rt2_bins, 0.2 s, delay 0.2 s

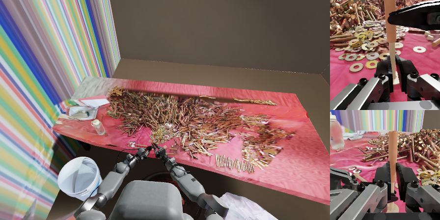R 635 94 88, 74 67 -6, 68 -74 0, 11. L 640 100 35, 77 -60 -21, -61 -79 0, 7. Camera -46 -31 1287, 65 4 -76, 10 -100 3

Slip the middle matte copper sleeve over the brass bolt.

0 128 128 126 128 128 128 255 128 128 128 128 128 128 255
